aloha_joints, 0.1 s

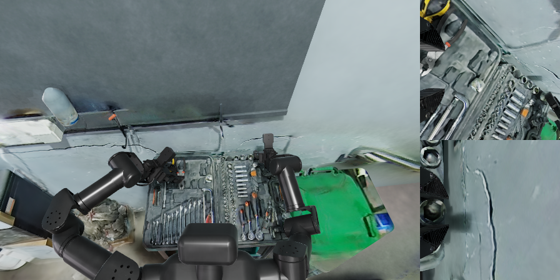R joints -41 -27 17 -76 -46 62 -16, 669 -306 248, 67 2 -74, 2 -100 0, 36. L joints -85 61 -82 -113 80 55 -6, 493 138 369, 35 -49 -80, -82 -57 -1, 53. Camera -85 -8 1469, 57 -1 -82, -4 -100 -1
[-1.488, 1.058, -1.426, -1.967, 1.397, 0.961, -0.102, 0.51, -0.715, -0.476, 0.305, -1.323, -0.805, 1.075, -0.284, 0.34]

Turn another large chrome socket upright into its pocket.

[-1.488, 1.058, -1.426, -1.966, 1.397, 0.961, -0.101, 0.51, -0.712, -0.476, 0.309, -1.314, -0.799, 1.065, -0.277, 0.23]
